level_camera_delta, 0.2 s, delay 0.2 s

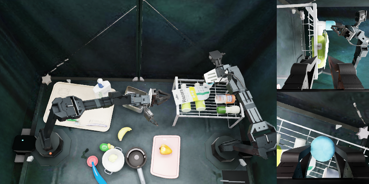R 389 1072 602, -11 93 36, 96 0 29, 37. L 167 1109 512, 100 4 8, 4 -100 0, 25. Camera 1304, 1 90 44, 100 -1 0

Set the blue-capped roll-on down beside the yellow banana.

R500500500500500500491 L503498497500500499501
